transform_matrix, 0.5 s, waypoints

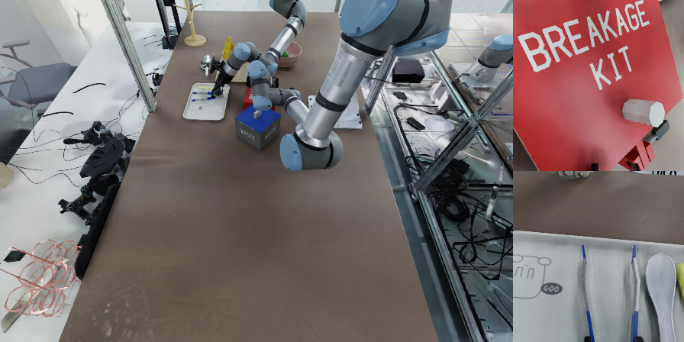R 658 -98 40, 57 4 -82, 8 -100 0, 42. L 322 -17 98, -29 -50 -82, -42 -70 58, 29. Camera 377 1125 1005, 2 -58 -81, -100 -3 0
right matrix: 0.815 0.077 0.574 0.658 0.062 -0.997 0.045 -0.098 0.576 -0.001 -0.817 0.040; gripper: 0.042
left matrix: 0.861 -0.419 -0.290 0.322 -0.509 -0.702 -0.498 -0.017 0.005 0.576 -0.817 0.098; gripper: 0.029

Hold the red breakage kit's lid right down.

right matrix: 0.815 0.077 0.574 0.657 0.063 -0.997 0.045 -0.097 0.576 -0.001 -0.818 0.033
left gripper: 0.030
